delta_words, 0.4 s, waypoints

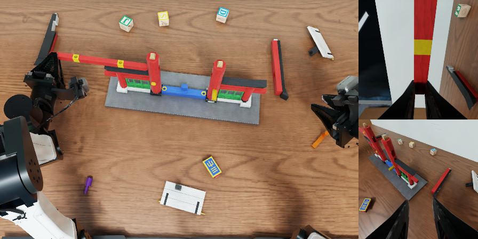R 317 666 274, -55 49 67, 77 -1 64, 34. L -295 728 416, 11 0 99, 0 100 0, 16. Camera 885, 1 94 33, 100 -1 0

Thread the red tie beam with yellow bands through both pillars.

R right 0 tipaway 0 open 1 L left 1 down 1 away 1 ccw 1 close 3
